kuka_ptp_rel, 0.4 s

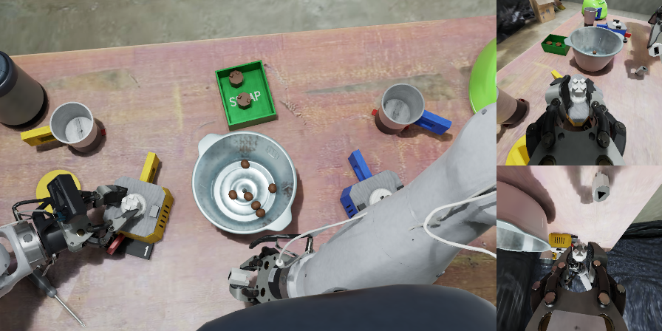R joints 21 -91 -63 -119 -159 -25 11, 224 30 120, 12 50 -86, -97 22 0, 26. L joints 39 -36 13 -67 50 -24 51, 363 213 108, 37 -89 -27, -92 -40 5, 26. Camera 194 27 1082, 22 -2 -98, -9 -100 0

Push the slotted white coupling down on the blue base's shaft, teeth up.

R: PTP_REL {A1 2.39, A2 7.17, A3 -8.25, A4 -3.77, A5 -1.02, A6 3.08, A7 12.96}
R: GRIP(0.0)
L: GRIP(0.0)
